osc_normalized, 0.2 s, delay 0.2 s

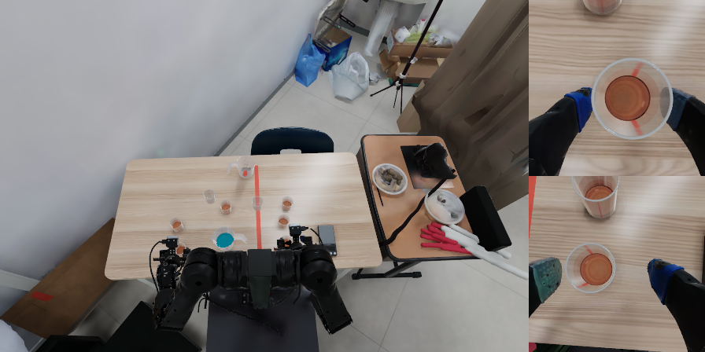R 201 -140 101, 65 6 -76, 9 -100 0, 70. L 180 334 43, 64 1 -77, 1 -100 -1, 54. Camera -171 5 1276, 50 -3 -87, -3 -100 2

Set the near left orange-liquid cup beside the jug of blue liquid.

[0.000, 0.000, 0.000, 0.000, 0.000, 0.000, -0.49, 0.013, -0.012, 0.031, 0.000, -0.001, 0.004, 0.00]
